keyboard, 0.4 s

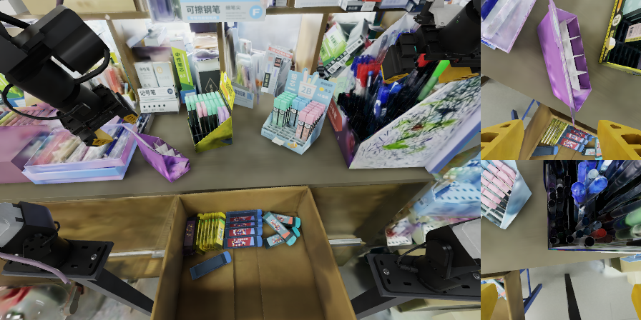R 346 193 406, 5 89 45, 100 -2 -7, 94. L -272 281 369, 9 89 44, 77 -35 54, 52. Camera 492, -1 72 69, 100 2 0

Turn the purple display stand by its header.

L> d24 f15 s12 i1 q2 l3 x1
